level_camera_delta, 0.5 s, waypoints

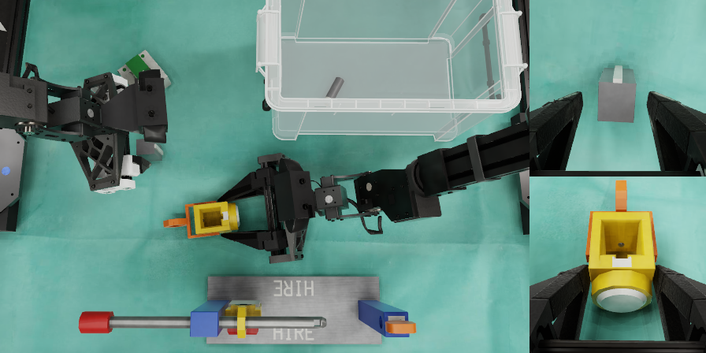R -55 657 64, -93 34 -11, -11 0 99, 42. L -184 634 166, 31 95 4, 13 0 -99, 45. Camera 687, -1 98 19, 100 1 0

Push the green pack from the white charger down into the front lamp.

R500500500500500500488 L496448532508537502501
